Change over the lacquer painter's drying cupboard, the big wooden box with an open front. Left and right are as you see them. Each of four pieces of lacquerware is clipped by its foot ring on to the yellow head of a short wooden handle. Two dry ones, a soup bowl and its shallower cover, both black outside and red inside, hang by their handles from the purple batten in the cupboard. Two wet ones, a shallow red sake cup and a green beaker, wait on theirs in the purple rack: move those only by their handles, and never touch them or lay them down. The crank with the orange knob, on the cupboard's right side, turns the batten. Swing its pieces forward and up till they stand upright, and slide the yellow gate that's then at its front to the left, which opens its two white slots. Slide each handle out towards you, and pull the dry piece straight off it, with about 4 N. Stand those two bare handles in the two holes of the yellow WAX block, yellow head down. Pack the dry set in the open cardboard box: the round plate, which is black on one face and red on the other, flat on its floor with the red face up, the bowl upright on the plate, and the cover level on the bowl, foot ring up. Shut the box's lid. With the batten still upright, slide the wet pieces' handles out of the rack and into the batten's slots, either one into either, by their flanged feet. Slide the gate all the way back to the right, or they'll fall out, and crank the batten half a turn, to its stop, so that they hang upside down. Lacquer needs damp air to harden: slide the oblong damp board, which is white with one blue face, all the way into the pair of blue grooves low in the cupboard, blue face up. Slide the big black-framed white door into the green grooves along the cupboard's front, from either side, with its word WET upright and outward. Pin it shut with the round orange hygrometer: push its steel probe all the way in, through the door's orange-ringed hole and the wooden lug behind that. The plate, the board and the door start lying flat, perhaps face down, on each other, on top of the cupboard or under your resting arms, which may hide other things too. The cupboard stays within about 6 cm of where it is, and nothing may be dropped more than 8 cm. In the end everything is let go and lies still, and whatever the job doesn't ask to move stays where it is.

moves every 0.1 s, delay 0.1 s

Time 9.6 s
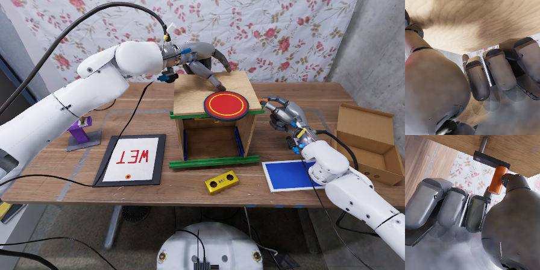C548 R551601383410500543459466415020e606591242 L514579380547588496524492597080e405566288

R501501499499500500524
R501501497499500500524
R500502498500500500512
R500503499
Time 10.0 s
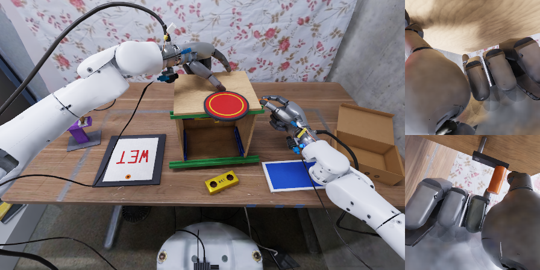C548 R551601383410500543459466415037e607590242 L514579380547588496524492597080e405566288

R500502499
hold
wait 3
R507501496 L499496500
R514501493 L499492500
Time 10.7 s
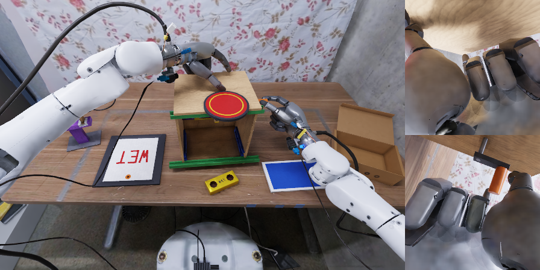C548 R552601382410499543459466415038e607590241 L514579380547588495524492597080e405566289

R522501489 L499488504
R526501487 L499484507
R523502489505500495500 L499479508
R518502492510499490500 L500476507
